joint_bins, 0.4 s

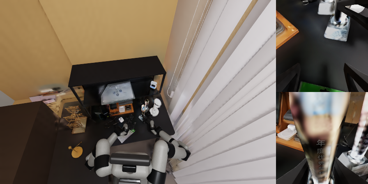R joints -17 48 -49 -101 38 -14 3, 507 -76 106, 79 59 -18, 60 -80 0, 35. L joints 12 34 -27 -140 21 53 11, 419 32 90, 69 -39 -61, -51 -86 -3, 67. Camera -92 -29 1199, 63 2 -78, 5 -100 2

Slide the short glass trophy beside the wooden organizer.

149 157 132 92 125 124 165 0 133 87 115 167 79 79 118 195
